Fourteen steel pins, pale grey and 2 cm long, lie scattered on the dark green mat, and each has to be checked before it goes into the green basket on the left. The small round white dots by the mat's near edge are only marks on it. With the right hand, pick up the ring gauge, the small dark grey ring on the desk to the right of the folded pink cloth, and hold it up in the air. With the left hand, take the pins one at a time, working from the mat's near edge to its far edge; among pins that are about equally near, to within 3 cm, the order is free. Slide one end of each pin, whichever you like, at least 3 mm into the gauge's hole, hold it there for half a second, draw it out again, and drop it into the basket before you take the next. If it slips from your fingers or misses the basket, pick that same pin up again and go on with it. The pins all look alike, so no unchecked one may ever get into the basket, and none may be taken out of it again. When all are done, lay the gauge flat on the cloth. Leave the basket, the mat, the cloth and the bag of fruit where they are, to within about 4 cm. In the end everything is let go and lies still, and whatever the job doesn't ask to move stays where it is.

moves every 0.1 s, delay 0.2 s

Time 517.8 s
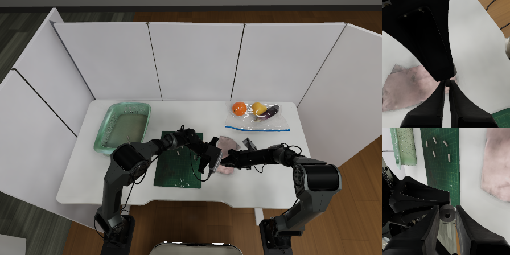C557 R527718345424563518563577492021 L526724347558581492459521411005

L500497495489485500500
L500497496495491500500
L500497497498496499500
L501497498
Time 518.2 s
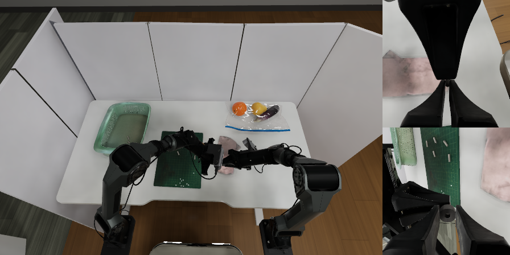C557 R527718345424563518563577492021 L526724345558581492478506403005

L500497498
L500497498
L500498499
hold
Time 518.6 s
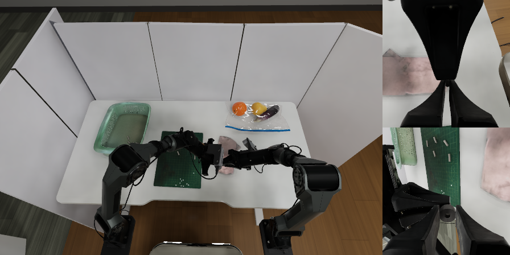C557 R527718345424563517563578492021 L526723345558581492480505402005

hold
hold
L497502500
L493505501
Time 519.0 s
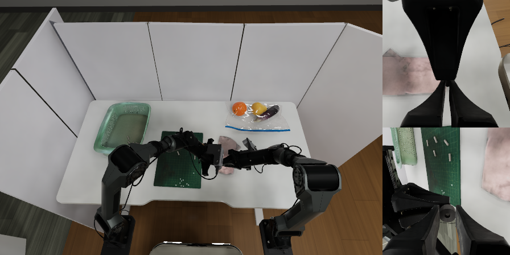C557 R527718345424563517562578492021 L526723345559580493481505402005

L482510504501502502500
L471515507502503503500
L462512512503504506500
L459505517504505507500
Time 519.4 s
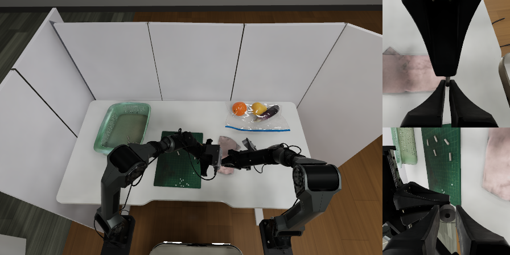C557 R527718345424563517562578492021 L523724345559581493480506402005

L458498521505505508500
L456497521505506509500
L455497520505506509500
L456496521505506509500
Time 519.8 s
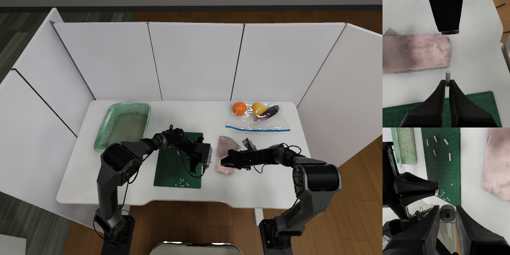C557 R527718345424563517563578492021 L511726349553585494475508403005

L457495522506507509500
L457494522506507509500
L456494522506507509500
L456494522506506509500
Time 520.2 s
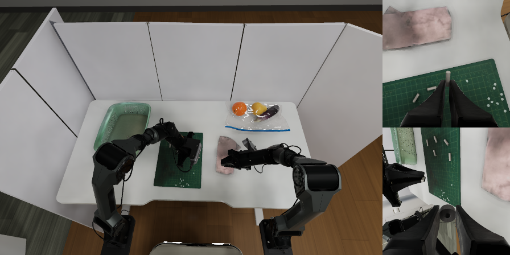C557 R527718345424563517563578492021 L498725355544589494469510406005

L456495523505506509500
L455495523505506509500
L455495522505506509500
L454495522506506509500
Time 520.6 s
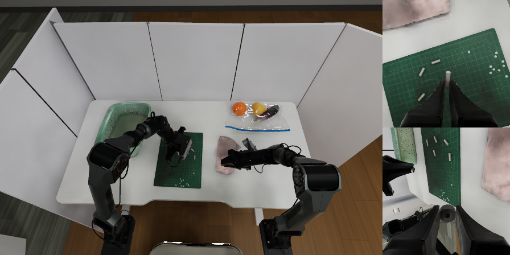C557 R527718345424563517563578492021 L485723361536593496461512409005

L454494522506506510500
L454494522506506510500
L454494522505506510500
L454494521505506509500
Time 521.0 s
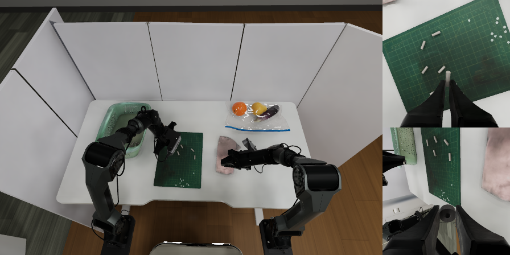C557 R527718345424563517563578492021 L470722368526596500454513412005

L454495521505506509500
L453496521505506510500
L453497521505506510500
L452499520505506510500
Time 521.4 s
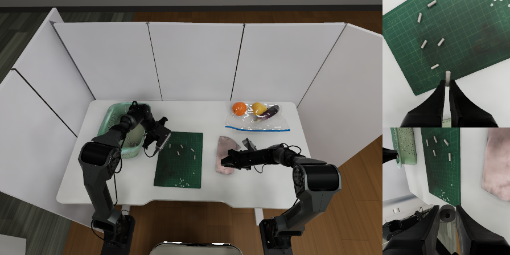C557 R527718345424563517563578492021 L459720374519598504448514416005

L452501520504506510500
L452502519504506510500
L452503519504506511500
L452503519503506511500
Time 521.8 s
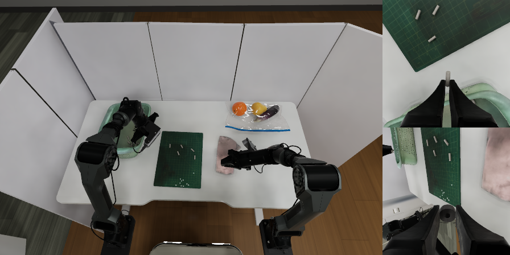C557 R527718345424563517563578492021 L445719380511599509441514420005

L452503520504506510500
L451503521504505510500
L451503520503504508500
L451503521502502505500
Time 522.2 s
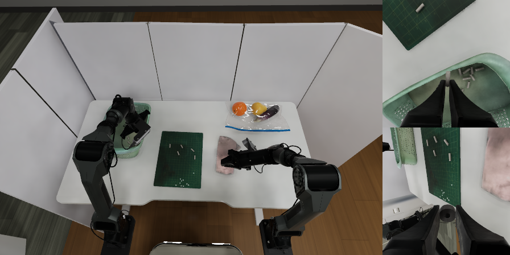C557 R527718345424563517563578492021 L432718386503599513435512425005

L458503518501501503500
L463503515
L476504508
L486504504
